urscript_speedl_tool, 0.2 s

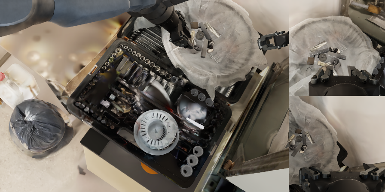R 456 639 417, 24 84 49, 92 -36 17, 103. L 253 774 462, 63 77 3, 8 -2 -100, 37. Camera 870, 14 93 34, 99 -15 0

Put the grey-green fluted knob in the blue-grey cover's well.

speedl(in_tool([0.000, 0.000, 0.000, 0.00, 0.00, 0.00]), a=5) # right
rq_move(0) # right
speedl(in_tool([0.009, -0.118, 0.012, 0.00, 0.06, 0.06]), a=5) # left
rq_move(166) # left
